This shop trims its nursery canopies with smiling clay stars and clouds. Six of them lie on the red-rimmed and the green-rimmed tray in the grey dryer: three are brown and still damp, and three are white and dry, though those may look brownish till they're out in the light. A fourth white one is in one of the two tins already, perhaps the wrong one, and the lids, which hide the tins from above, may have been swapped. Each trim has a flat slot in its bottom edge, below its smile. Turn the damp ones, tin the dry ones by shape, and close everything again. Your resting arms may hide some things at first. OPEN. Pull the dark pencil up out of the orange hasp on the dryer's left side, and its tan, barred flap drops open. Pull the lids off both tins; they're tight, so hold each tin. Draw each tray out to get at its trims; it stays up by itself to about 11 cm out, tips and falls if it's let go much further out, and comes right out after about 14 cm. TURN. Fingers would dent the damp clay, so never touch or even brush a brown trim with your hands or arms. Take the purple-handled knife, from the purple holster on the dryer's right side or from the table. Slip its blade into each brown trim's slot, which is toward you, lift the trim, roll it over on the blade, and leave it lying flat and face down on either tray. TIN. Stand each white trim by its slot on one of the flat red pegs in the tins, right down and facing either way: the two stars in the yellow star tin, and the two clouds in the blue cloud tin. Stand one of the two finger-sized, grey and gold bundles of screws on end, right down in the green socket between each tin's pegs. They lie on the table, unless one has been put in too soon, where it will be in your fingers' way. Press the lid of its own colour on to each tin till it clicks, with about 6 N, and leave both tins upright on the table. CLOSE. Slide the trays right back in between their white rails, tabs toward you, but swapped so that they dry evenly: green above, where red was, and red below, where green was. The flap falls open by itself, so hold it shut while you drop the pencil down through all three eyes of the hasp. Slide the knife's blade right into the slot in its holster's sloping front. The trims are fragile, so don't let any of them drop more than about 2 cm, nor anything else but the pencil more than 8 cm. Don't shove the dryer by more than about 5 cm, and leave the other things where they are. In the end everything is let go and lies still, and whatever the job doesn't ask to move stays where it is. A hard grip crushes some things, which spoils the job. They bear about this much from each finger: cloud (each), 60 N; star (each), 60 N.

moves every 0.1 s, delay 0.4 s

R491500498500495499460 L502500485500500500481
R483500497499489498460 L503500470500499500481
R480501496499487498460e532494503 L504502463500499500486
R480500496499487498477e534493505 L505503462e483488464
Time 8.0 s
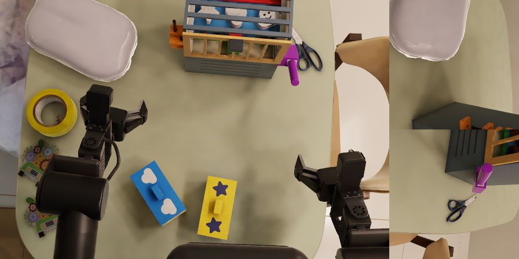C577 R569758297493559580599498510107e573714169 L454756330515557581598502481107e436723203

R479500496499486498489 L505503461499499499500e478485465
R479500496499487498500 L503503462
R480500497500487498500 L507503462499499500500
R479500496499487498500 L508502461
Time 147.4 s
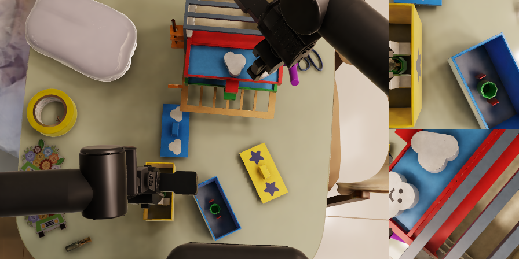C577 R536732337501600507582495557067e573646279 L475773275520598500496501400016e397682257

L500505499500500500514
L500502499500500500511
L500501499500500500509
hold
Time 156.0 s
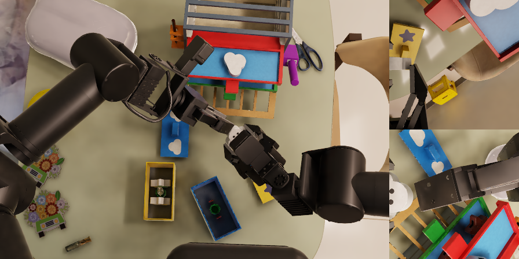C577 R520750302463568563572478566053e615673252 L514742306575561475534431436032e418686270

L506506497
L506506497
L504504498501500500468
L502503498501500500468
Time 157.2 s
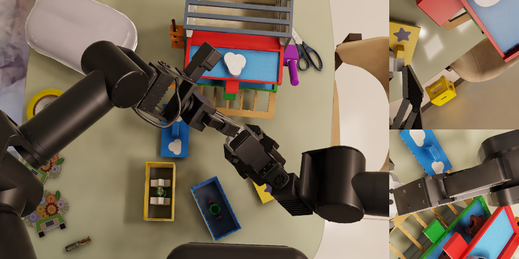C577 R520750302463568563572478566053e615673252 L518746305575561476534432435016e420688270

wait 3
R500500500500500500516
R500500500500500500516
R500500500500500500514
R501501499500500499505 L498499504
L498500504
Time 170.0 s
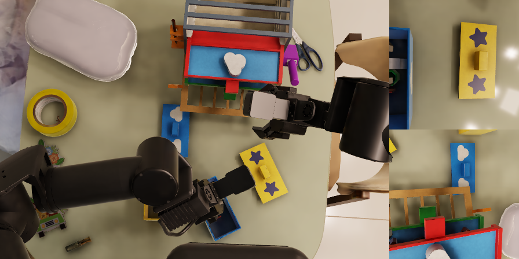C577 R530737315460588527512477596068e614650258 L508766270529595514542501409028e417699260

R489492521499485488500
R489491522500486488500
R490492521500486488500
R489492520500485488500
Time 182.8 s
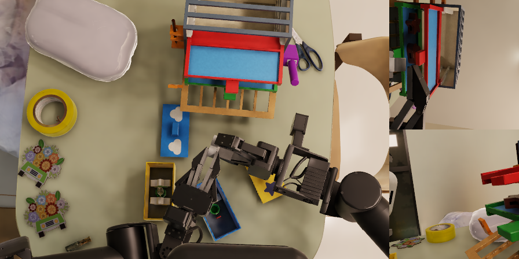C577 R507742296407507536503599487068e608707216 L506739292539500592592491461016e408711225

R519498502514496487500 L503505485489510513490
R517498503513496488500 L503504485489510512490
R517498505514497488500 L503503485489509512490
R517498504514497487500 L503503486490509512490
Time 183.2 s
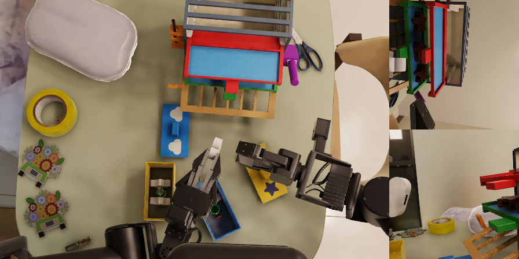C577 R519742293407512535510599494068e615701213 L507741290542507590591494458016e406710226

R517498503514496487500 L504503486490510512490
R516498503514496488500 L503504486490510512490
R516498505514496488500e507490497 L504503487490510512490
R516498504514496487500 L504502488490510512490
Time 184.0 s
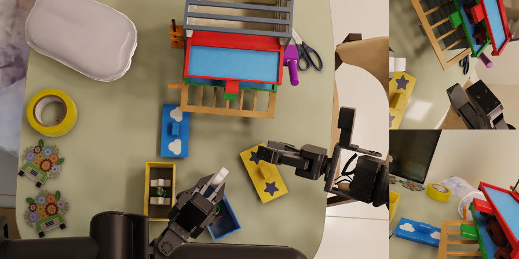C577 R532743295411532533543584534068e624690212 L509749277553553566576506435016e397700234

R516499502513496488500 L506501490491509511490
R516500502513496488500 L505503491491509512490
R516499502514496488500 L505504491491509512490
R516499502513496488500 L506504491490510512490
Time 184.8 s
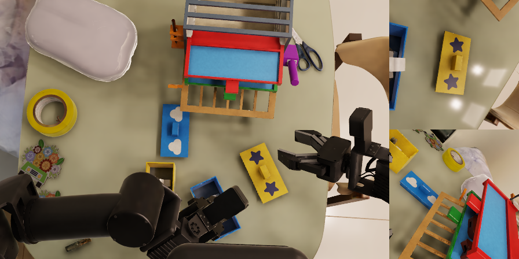C577 R546743297422549539561544566068e630679210 L510755263540587529553504415016e410701250

R509501499507497493500 L500525497498502502490
R505500500505499495500 L500515495
R504501499504499496500 L500512497
R504500499504498496500 L500513499
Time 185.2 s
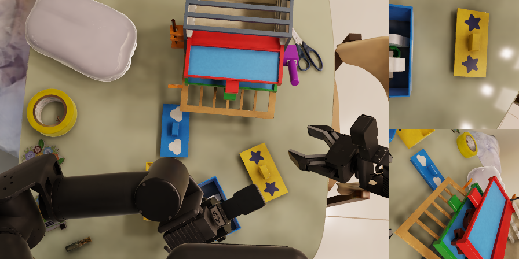C577 R552743298429554545563520575068e633674208 L512760260530594516544501410016e419702257

R505501500504499496500 L500513498
R504500500503499497500 L500510498
R502501499502499498500 L500508498
R502500500503499498500 L500508498
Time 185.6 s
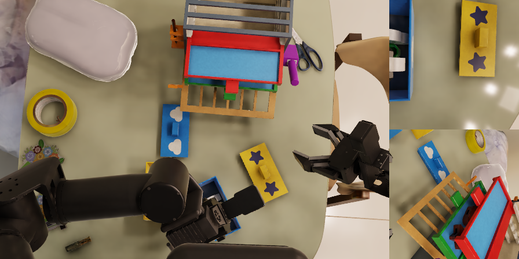C577 R555743298432556547562510578068e634672208 L512766260529595514543501410016e420703256

R503500499503499497500 L500508498
R503500499502499497500 L500508498
R501500499 L500506498
L500503498
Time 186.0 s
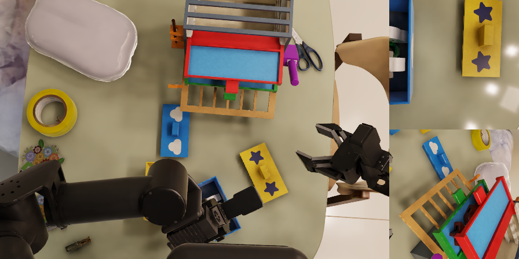C577 R556743299434557549561504579068e634670208 L512770260529595514542501409016e420704255

hold
hold
hold
hold
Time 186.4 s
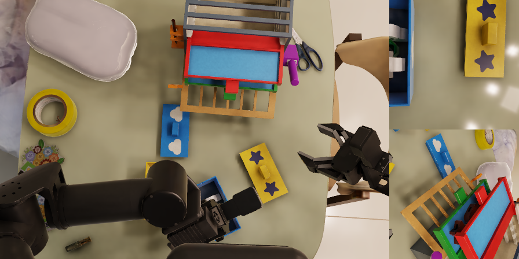C577 R557743299435557550561500580068e634669208 L511773260529595514543500409016e420705254

hold
L500503500
L500506500
L500506500
L500505500
L500504500
L500504500
L500505500
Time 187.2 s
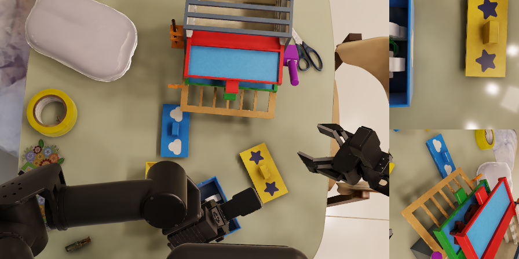C577 R557743299435557550561500580068e634669208 L511774259529595514542500409016e420705254

L500505500
L500503499
hold
hold
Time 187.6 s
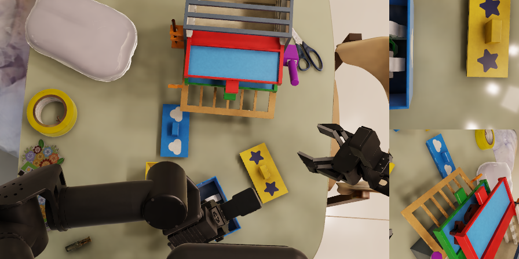C577 R557743299435557550561500580068e634669208 L512776260529595514542500409016e420705254

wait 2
L500504500
L500507501
L500508500
L500507500
L500507499
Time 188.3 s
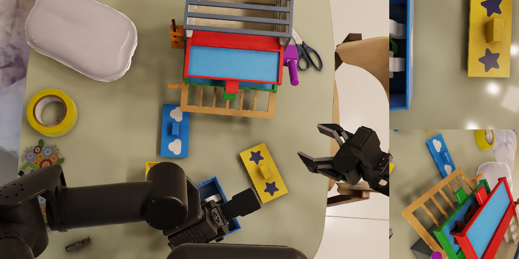C577 R557743299435557550561500580068e634669208 L512777260529595514542500409016e421706253

L500507499
L500505500
L500502500500500501514
L500500500500500501513
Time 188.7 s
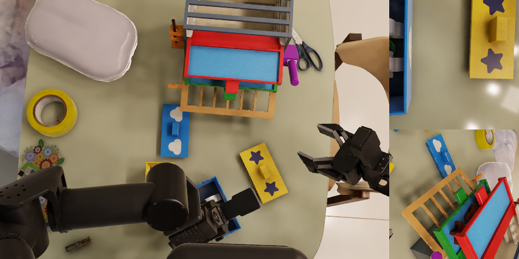C577 R557743299435557550561500580068e634669208 L512780260529595514542500409016e421706253

L500500500500501500511
hold
hold
hold
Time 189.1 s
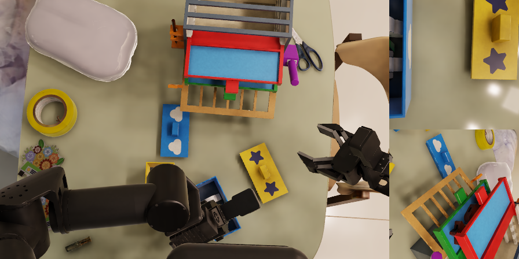C577 R557743299435557550561500580068e634669208 L512782260528595514543501409021e421706253

hold
hold
hold
hold
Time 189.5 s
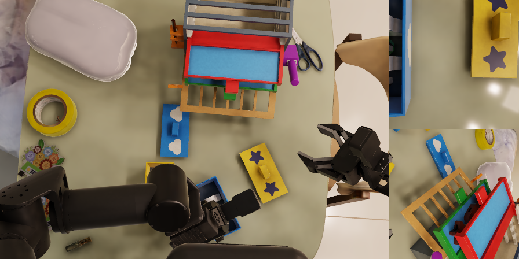C577 R557743299435557550561500580068e634669208 L512782260529595514542500409028e421706253

hold
L500485499
L500470499
L502470503
L502472508502498498500
L501469510503496498500
L503474520507491495524
L504482529510488493524
L502487529510486493517
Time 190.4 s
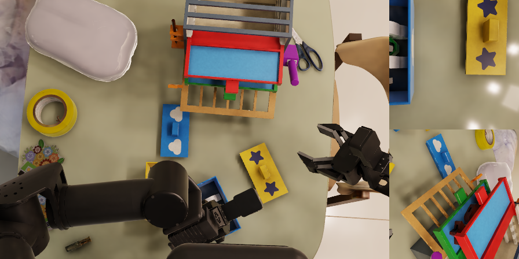C577 R557743299435557550561500580068e634669208 L512772259529595514542500409028e420705254

L503486529510486492505e491506484
L503487528510486492500
L502488527509486492500
L502488527509487492500
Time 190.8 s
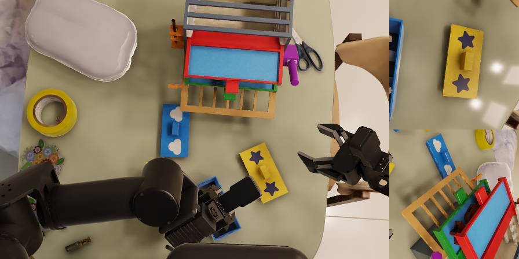C577 R557743299435557550561500580068e634669208 L513763269532590528554507416049e417704253

L502487529510486492500
L502487528510486492500
L503488527509486492500
L503488528509486492500
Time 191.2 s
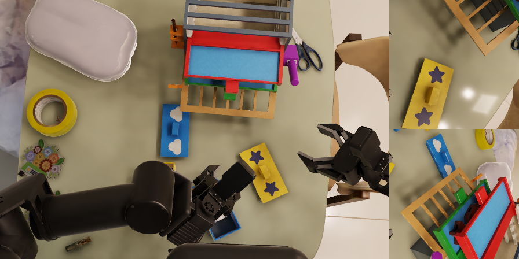C577 R557743299435557550561500580068e634669208 L514757281535581548570512429052e415706248

L503488529509486492500
L503489528509487493500e513513487
L503489528510486493500e516514487
L504489527509486491500
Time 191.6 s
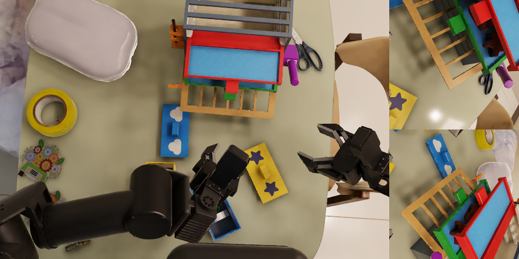C577 R557743299435557550561500580068e634669208 L515751294532568566583513446052e415709244

L503490528509486492500
L502489529509486492500
L503489528509486492500
L503493529508489494500
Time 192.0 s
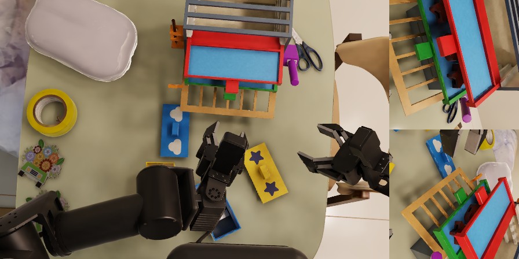C577 R557743299435557550561500580068e634669208 L516745306524553581593510465052e420713241

L504498530506491495500e525508497
L503504530503495497500e520504501
L503510526
L500507516500499500460
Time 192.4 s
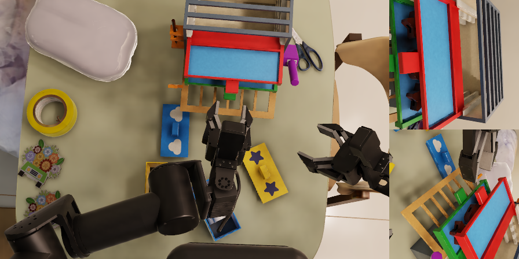C577 R557743299435557550561500580068e634669208 L517740318513539591599503484052e428716240

L500501507500499500460
L501499501500500499460
L501500501500500499473
L501500501500500500473
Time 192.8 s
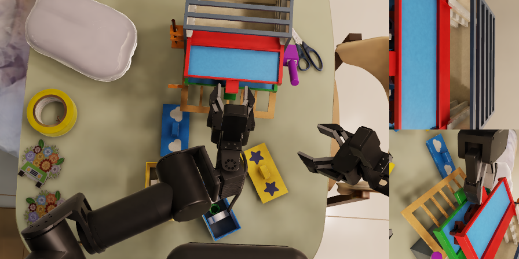C577 R557743299435557550561500580068e634669208 L518742329509535593599500490047e435717241

L501500501500500500473
L500496501496500500490
L500492501492500500490
L499493490495500500490
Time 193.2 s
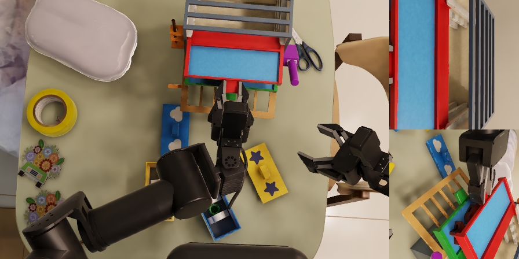C577 R557743299435557550561500580068e634669208 L518742330509535593600500490028e435717241

L498496478
L497500471
L497501470
L492501477
L487502483
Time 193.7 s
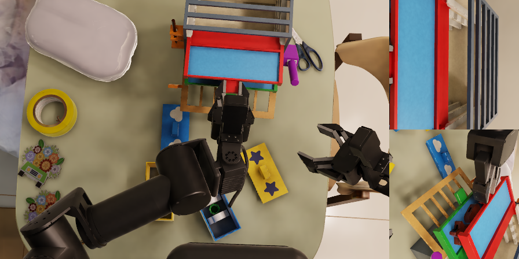C577 R557743299435557550561500580068e634669208 L517740327509541591600500490028e434717242

R489503507502508501484 L475502493
R478506513504515502484 L468502498
R468507511504517504489 L463502502e472495484
R469506512504517503500 L463501503e472494483
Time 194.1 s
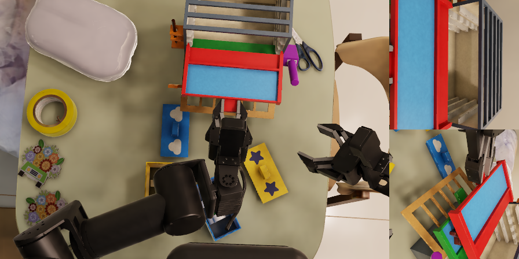C577 R557743299435557550561500580068e634670208 L515740318509541591599500490028e430718237

R468506512503517503500 L462503501
R468505513504517503500 L463503502
R468504514504517504500 L463502502
R468505514504517504500 L463501502
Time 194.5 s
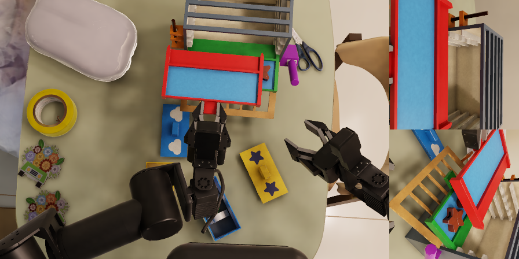C577 R550745304447553566576496564053e630681207 L504740317510541591599500489028e420716233

R470507515504518503500 L463502502
R469508514503518503500e448543499 L463502502
R468508514503517503500e444539500 L463502502
R469508513503518503500 L463501502e477483486
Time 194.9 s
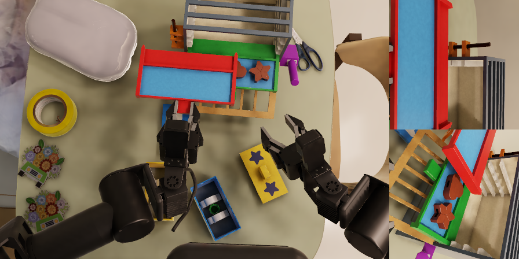C577 R539747310465547581590496542053e618698207 L490741318509541591599500490028e408711228

R469508513504518503500 L463501501e479483485
R469507514504517504500 L463502501
R474510517503514503500 L463503501
R480510521502511502500 L463502502
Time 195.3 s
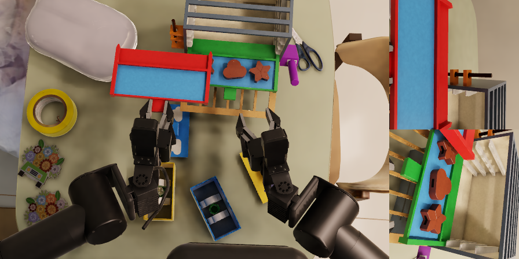C577 R528750316486541590599496517053e598714208 L476742319510541591599500490028e398704225

R491510525501506501500 L476503501
R498509527 L490502500
R503505518500501499460e499498518
R502501508500501500460e503498511
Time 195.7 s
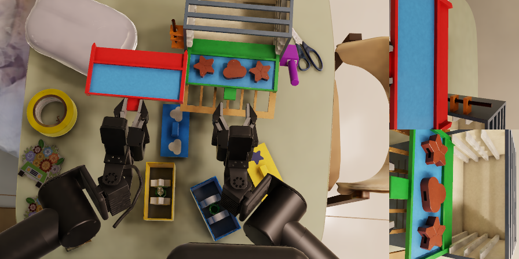C577 R518753322506536593600499494053e577722210 L462742320510541591599499490028e390697221

R499499502500499500460
R500501501500499500473
R500501501500500500473
R500501501500500500473
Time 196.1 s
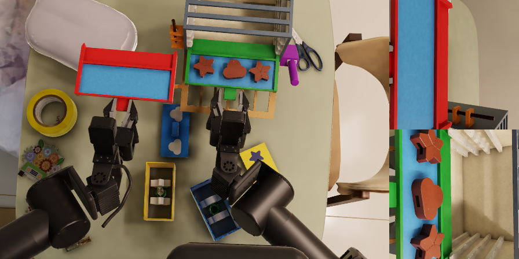C577 R517756330509536593599500490035e571722216 L458743320509541591599500490028e388694220

R500497500496500500490
R500493500492500500490
R499493491495500501490
R498496481
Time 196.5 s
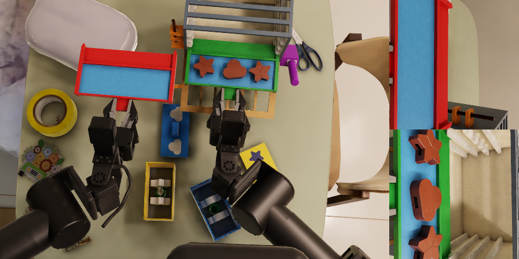C577 R517756330509536593600500490028e572722217 L458743320509541591600500490028e388694220

R497499474e513500490
R497499474e513499491
R498496478
R497492481
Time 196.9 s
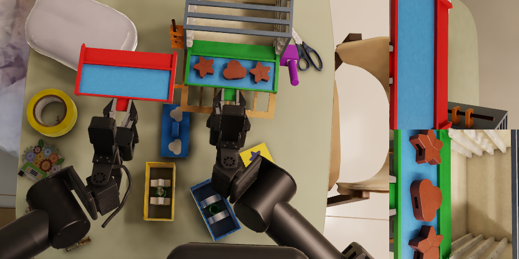C577 R517754328509542590600500490028e573722217 L458743320509541591600500490028e388694220

R498483489
R498476495
R499479499
R501481502
